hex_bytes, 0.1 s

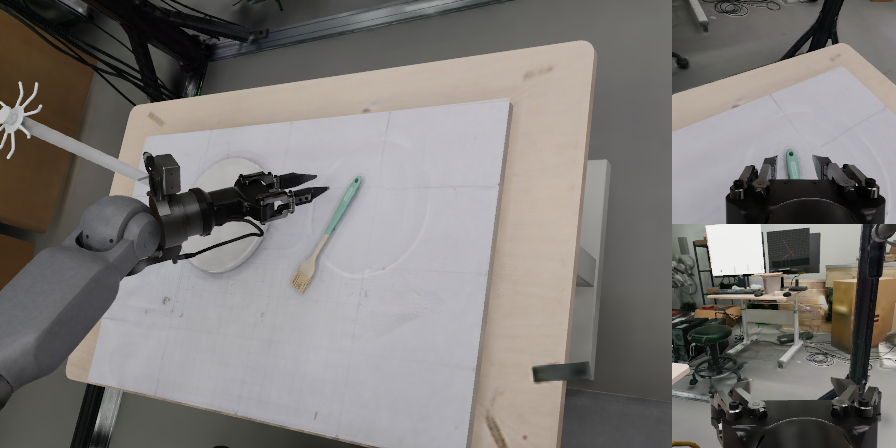R 155 730 240, -8 26 96, 100 1 8, 88. L -575 798 414, 57 74 36, 69 -19 -70, 39. Camera 869, -53 78 33, 83 56 0

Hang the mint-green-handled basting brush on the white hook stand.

8008008008008008000007E883B8078506A07E793F
